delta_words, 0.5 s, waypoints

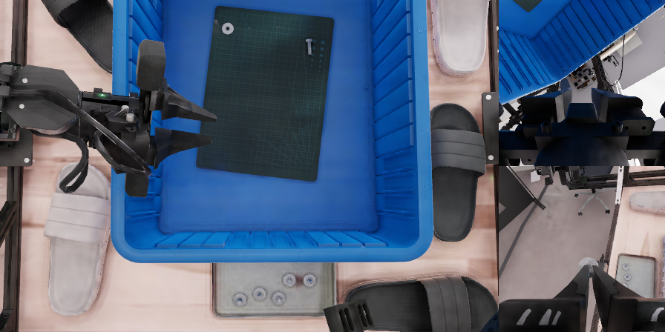R 64 524 -217, -61 69 -38, -26 28 92, 3. L -68 589 86, 95 31 -6, 24 -56 80, 27. Camera 861, -2 100 6, 100 2 0

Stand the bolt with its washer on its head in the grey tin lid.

R left 1 down 272 away 14 tipaway 19 cw 8 tipright 30 close 3 L open 1
